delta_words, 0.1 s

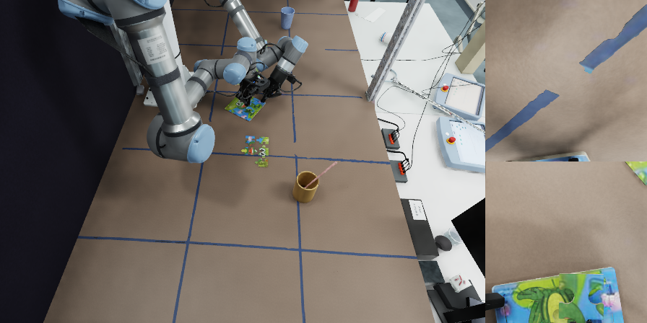R 19 949 995, 0 100 0, -69 0 -72, 12. L 99 985 1053, -51 76 -40, 61 0 -79, 0. Camera 1004, 0 82 57, 100 0 0

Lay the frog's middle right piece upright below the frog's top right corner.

R right 15 down 25 near 114 cw 21 close 12 L left 1 down 4 away 3 tipaway 0
